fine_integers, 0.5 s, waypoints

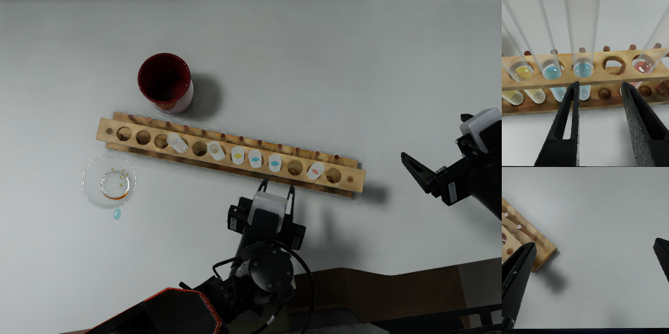R 313 -251 169, 70 33 -63, 42 -91 -1, 94. L 281 -30 102, 85 -39 -37, -40 -92 4, 32. Camera 178 23 935, 17 -2 -99, -12 -99 0
31277,-25111,16853,-26107,-5716,-12449,9424,28051,-2998,10210,23577,-4578,15849,3213

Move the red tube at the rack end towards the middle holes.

31283,-25113,16864,-26096,-5743,-12474,9478,27346,-7990,10219,24899,-4181,15629,4150
